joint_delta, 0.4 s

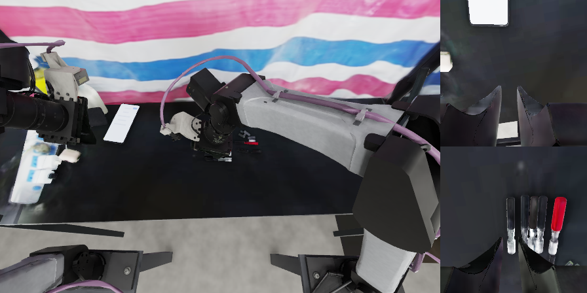R joints 45 121 97 -51 -16 -41, 294 20 50, -2 36 -93, 100 -2 -3, 17. L joints 5 75 65 -54 6 11, 281 324 151, 45 -6 -89, -13 -99 0, 18. Camera 57 -2 551, 46 2 -89, 2 -100 -1

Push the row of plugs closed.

R484569637430536482539 L498500502499500499499
